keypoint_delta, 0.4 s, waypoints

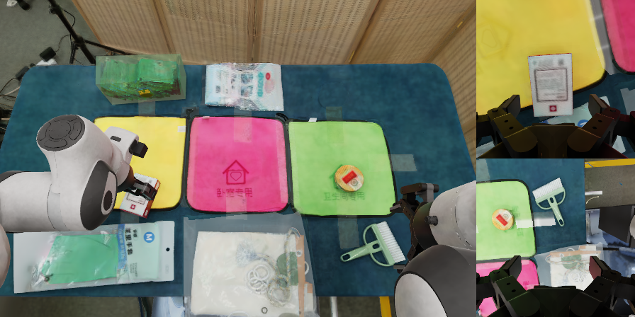R 266 514 59, -1 100 3, -10 3 -99, 85. L -260 736 200, 1 100 -1, 94 -1 -34, 85. Camera 824, 0 93 36, 100 0 0

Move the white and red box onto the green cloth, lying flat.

L499569509500501507497498497
